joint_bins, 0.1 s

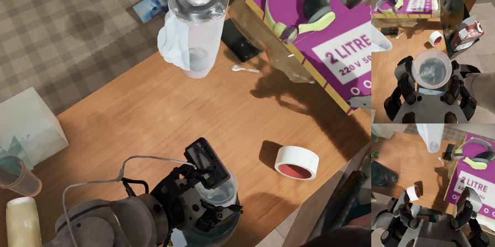R joints -15 34 34 -117 21 -25 45, 355 -444 257, 73 33 -60, 40 -92 -2, 120. L joints 140 51 -156 -120 -15 -15 -14, 315 -90 246, 3 -86 -51, -100 -4 0, 82. Camera 205 45 847, 37 -21 -90, -50 -87 0

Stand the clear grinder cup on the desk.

128 128 128 128 128 128 128 255 130 130 130 134 127 129 129 86
